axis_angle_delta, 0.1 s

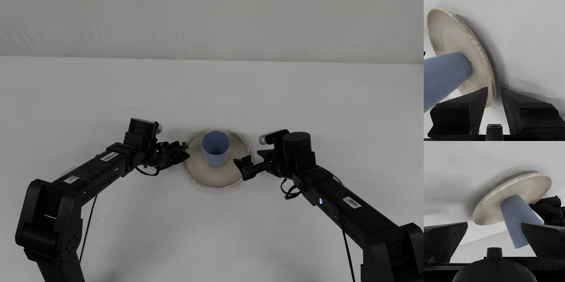R 409 -89 65, 48 63 -61, -51 77 39, 88. L 424 97 21, 32 -62 -72, -2 75 -66, 20. Camera 12 -10 881, 48 3 -88, 4 -100 -1

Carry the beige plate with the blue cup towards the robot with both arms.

right position: 0.4 -2.4 -1.0; rotation: 0.14 0.96 -0.25 23.8; gripper: 8.8
left position: 0.0 0.0 0.0; gripper: 2.1
